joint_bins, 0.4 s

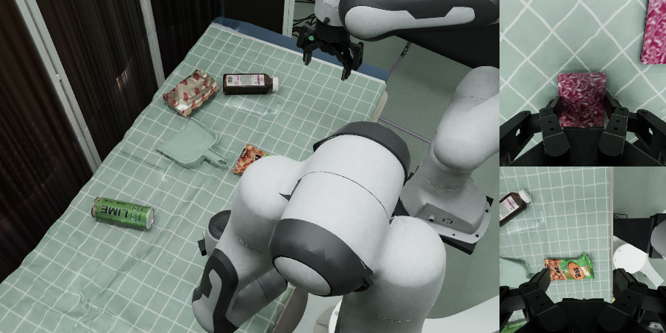R joints 1 -41 -1 -153 1 112 45, 328 -247 316, 0 2 -100, -100 0 0, 85. L joints 18 4 -18 -172 22 175 -28, 295 221 21, -1 1 -100, -61 -79 0, 55. Camera 40 574 1183, 29 -48 -83, -86 -51 0

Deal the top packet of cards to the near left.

128 128 128 128 128 128 128 255 127 127 127 128 124 127 131 135
